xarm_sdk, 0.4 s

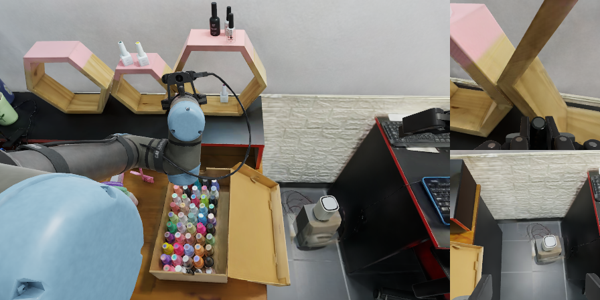R 372 -363 449, 47 1 -88, 0 -100 -1, 88. L 660 154 273, 84 20 -50, 23 -97 0, 19. Camera 69 -7 797, 59 3 -81, 4 -100 -1
right.set_servo_cartesian([371.9, -363.4, 449.1, -179.4, -28.1, -0.5])
right.set_gripper_position(850)
left.set_servo_cartesian([659.6, 153.5, 273.2, -179.8, -60.0, 13.2])
left.set_gripper_position(180)

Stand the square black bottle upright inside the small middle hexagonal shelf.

left.set_servo_cartesian([677.0, 268.6, 268.5, -179.9, -59.9, 5.7])
left.set_gripper_position(4)
